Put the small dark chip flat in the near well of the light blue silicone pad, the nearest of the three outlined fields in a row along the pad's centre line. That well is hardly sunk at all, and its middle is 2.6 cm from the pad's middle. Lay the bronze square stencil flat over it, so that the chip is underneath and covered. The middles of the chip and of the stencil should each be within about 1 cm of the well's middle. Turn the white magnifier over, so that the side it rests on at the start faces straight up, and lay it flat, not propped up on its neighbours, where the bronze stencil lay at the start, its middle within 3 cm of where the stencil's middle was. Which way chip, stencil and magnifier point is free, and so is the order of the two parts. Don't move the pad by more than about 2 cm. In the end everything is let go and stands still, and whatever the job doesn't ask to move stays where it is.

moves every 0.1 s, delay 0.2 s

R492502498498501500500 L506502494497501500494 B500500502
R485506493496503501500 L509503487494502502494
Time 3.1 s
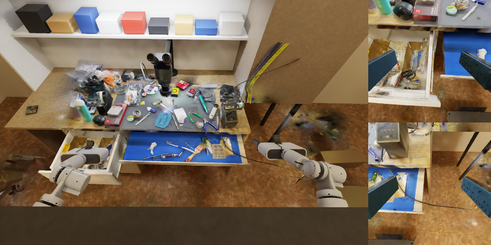C552 R608691367498567574600501501094e609639239 L399697364497570571600502502094e398639238 E500552

R474508489494505502491 L518507478490503502484
R465510487491506501491 L525509471487504502486
R453512484489507502486 L532511465484505502476
R448512482488508503489 L538513460481506502481
R445512481488509503486 L538513459481506503474
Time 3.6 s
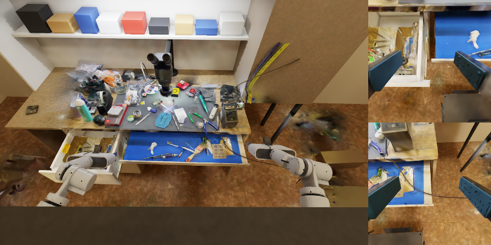C552 R594695362504576565600503491081e590637241 L413703350500584555600504494067e402639239 E500552

R443511481488509502489 L537513460481506503481
R444511480487509502485e463482514 L532510466484505502479
R444511481487509503489e476484518 L524508472487504502486
R447510483488508501486 L517506481491503501489e499499510
R449510483489508501489 L509503488495501501494e492500509
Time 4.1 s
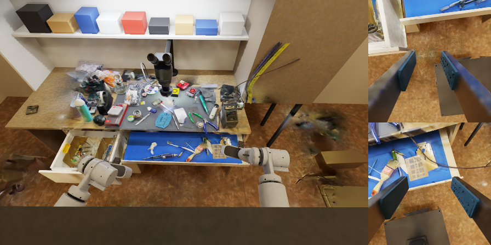C552 R564701352510589545596504471060e565628249 L433709330501597525598503482032e411640244 E500552

R458509485491506501489e500493524 L501501495
R467506488492505501493e505495524 L496500499
R478505492494503500494 L495500500
R487503495497501500500 L495500500
R494502496 L496500500e490500503
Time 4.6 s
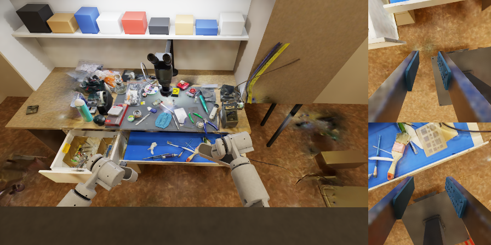C552 R543704346510595529592502460044e560622259 L437710327502598521598503480027e411639247 E500552

R499502498e506502504 L496500500e491500503
R501502498e507502504 L497500500
R502501498
R501502498
R501502498
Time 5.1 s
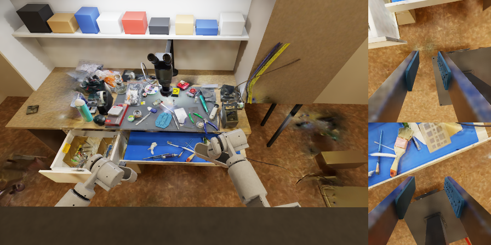C552 R540705345510596528591502460042e560622262 L436710327501598520598503481027e409639248 E500552

hold
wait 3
B505500500
B510499500
B515498500
B518498500
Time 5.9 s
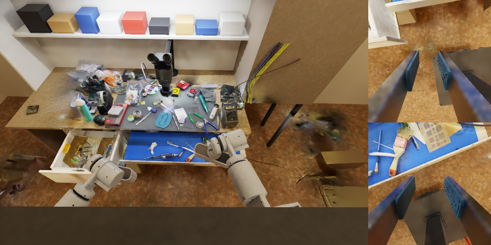C552 R541705345510596527591502460042e561622263 L435710327501598520598503481027e409639249 E500552

B519497500
B519497500
B519497500
B518497500
B518497500
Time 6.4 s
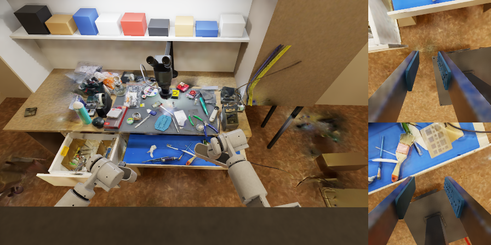C552 R533701347510596527592502460042e553618264 L428706328500598520598503481027e402635249 E500552

B518497500
B519497500
B519496500
B519496500
B519496500
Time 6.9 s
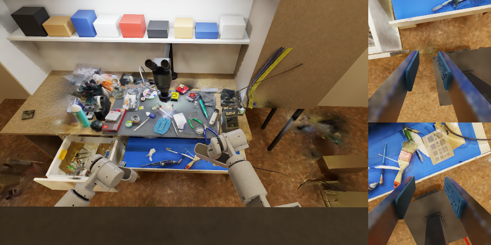C552 R537700349510596527592502460042e558616266 L432705330500598520598503482027e407634251 E500552

B519497500
B519497500
B519497500
B519497500
B519497500
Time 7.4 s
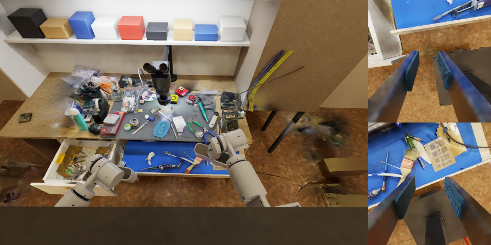C553 R534708346510596527592502460042e555625262 L429713326500598520598503482027e403642247 E500552

B519497500
B518497500
B518497500
B518497500
B519496500
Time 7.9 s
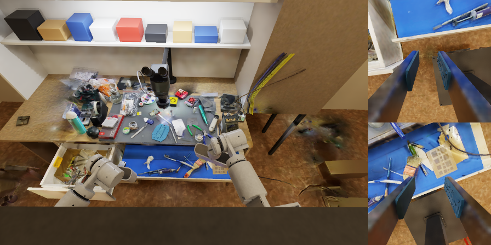C552 R535705344510596527592502461042e556622260 L430711323500598520598503482027e405640245 E500552

B519496500
B519496500
B519497500
B519497500
B519497500
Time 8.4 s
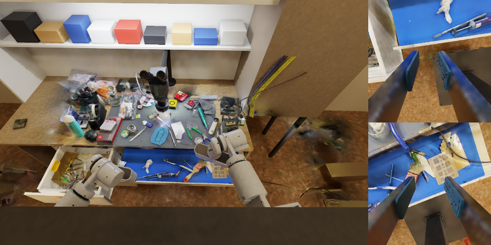C554 R535707342510596527592502461042e556624259 L430712322500598520598503482027e405642243 E500552

B519497500
B519497500
B519497500
B518497500
B518497500
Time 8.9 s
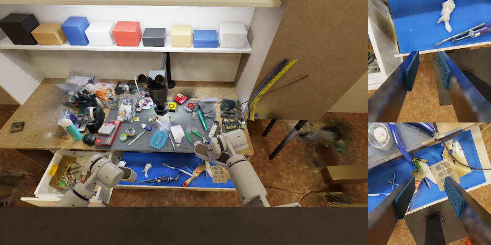C552 R533703348510596527592502460042e553620264 L428708329500598520598503481027e401638250 E500552

B518497500
B519496500
B519496500
B519496500
B519497500
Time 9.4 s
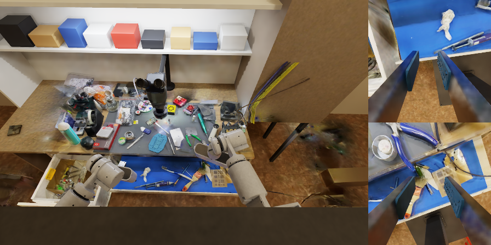C553 R537705345510596527592502461042e558622262 L432710324500598520598503483027e407639245 E500552

B519497500
B519497500
B519497500
B519497500
B519497500
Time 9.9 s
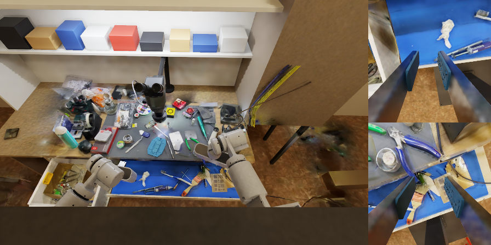C553 R534707350510596527592502460042e554623266 L429712330500598520598503482027e403641251 E500552

B519497500
B518497500
B518496500
B518496500
B519496500
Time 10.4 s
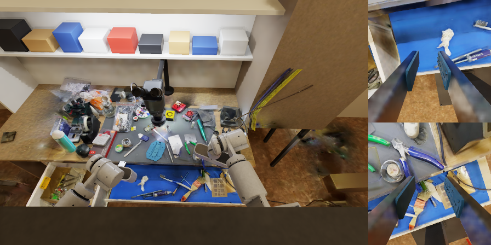C552 R533707349510596528592502462042e555624266 L428712329500598520598503483027e403642250 E500552

B519497500
B519497500
B519497500
B519497500
B519497500
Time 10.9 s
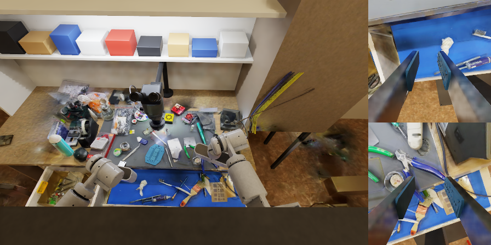C552 R535705349510596527591502459042e554622266 L429710331501598520598503480027e402639253 E500552

B519497500
B519497500
B519497500
B519497500
B518496500
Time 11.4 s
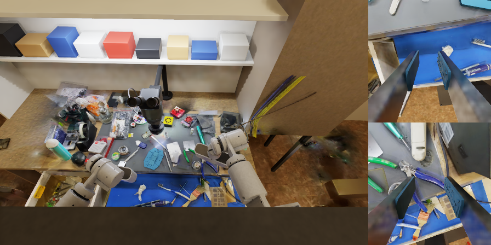C553 R535705346510596527592502461042e556622263 L430710326500598520598503483027e405639247 E500552

B518496500
B518496500
B519497500
B519497500
B519497500
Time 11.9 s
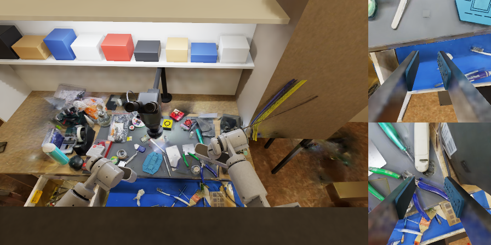C552 R534706350510596527592502461042e555623267 L429711330500598520598503482027e404641251 E500552

B519497500
B519497500
B519497500
B519497500
B519497500
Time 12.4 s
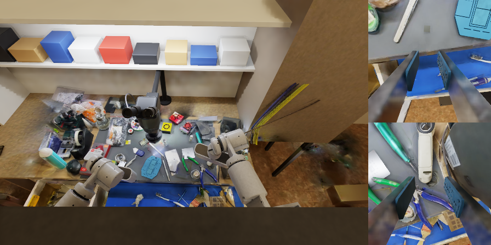C552 R536707349510596527592502460042e556624266 L431712330500598520598503481027e405642251 E500552

B519497500
B518497500
B518496500
B518496500
B519496500
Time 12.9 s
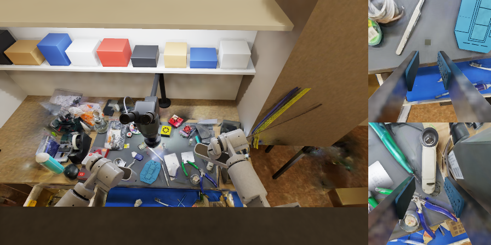C553 R536706348510596527592502460042e556623264 L431711329501598520598503481027e405641250 E500552

B519497500
B514498500
B509498500
hold
hold
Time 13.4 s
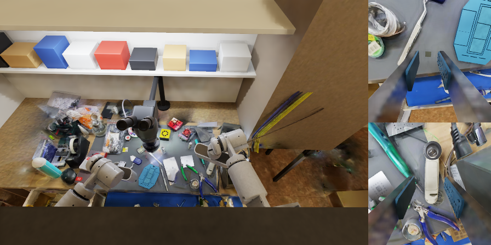C552 R533707343510596527592502461042e554624259 L429712323500598520598503482027e403642244 E500552

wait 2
R500503500500501500500 L499502500498501500500
R501505499 L499504500496501500500
R501505499 L499504500496501500500
R501506499500501500500e516505510 L500504500497501500500
R501506499499502500500e520505513 L500504500497501500500
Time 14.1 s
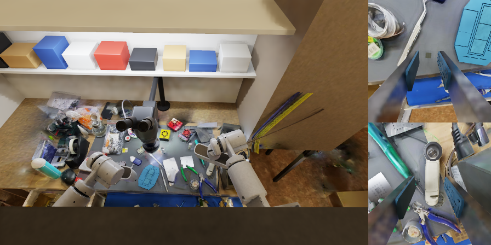C552 R533708342510596527592502460042e555624260 L428713323501599517598503481027e402641246 E500552

R502505501 L500504500496501500500e493497513
R501505501 L500504500496500500500e492497514
R501506499500501499500 L499504500496501500500
R501506499e514502509 L499504500496501500500
R500506499500501500500e517503511 L499504500496501500500
